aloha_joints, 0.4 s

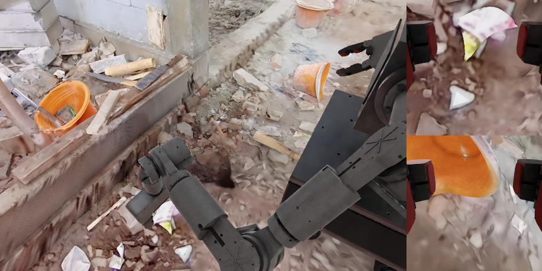R joints 28 -50 -40 -66 138 46 -132, 236 -847 213, 76 -13 -64, 28 -82 50, 106. L joints -117 -57 122 -84 -50 75 -11, 548 434 129, 23 -26 -94, -25 -95 20, 106. Camera 135 823 1058, 37 -61 -70, -84 -54 2
[-2.049, -0.990, 2.129, -1.459, -0.874, 1.306, -0.191, 1.00, 0.486, -0.870, -0.702, -1.151, 2.405, 0.802, -2.308, 1.00]

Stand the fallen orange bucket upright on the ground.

[-2.052, -0.985, 2.127, -1.456, -0.877, 1.310, -0.189, 1.00, 0.738, -0.946, -0.718, -0.847, 2.444, 0.981, -2.577, 1.00]
